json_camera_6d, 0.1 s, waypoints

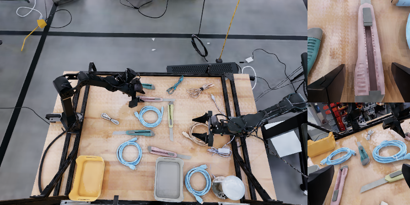R 201 123 921, -97 -3 23, 18 -74 65, 80. L -64 -32 1125, 67 35 66, -3 90 -44, 51. Camera 1033, 0 -41 -91
{"right": {"position": [0.201, 0.123, 0.921], "rotation": [-0.155, -0.668, -0.727, 0.175, -0.743, 0.645], "gripper": 0.080}, "left": {"position": [-0.064, -0.032, 1.125], "rotation": [0.741, -0.279, -0.611, -0.028, 0.896, -0.443], "gripper": 0.051}}

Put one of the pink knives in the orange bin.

{"right": {"position": [0.201, 0.122, 0.921], "rotation": [-0.155, -0.668, -0.727, 0.176, -0.743, 0.645], "gripper": 0.080}, "left": {"position": [-0.063, -0.029, 1.128], "rotation": [0.743, -0.289, -0.604, -0.015, 0.895, -0.446], "gripper": 0.050}}
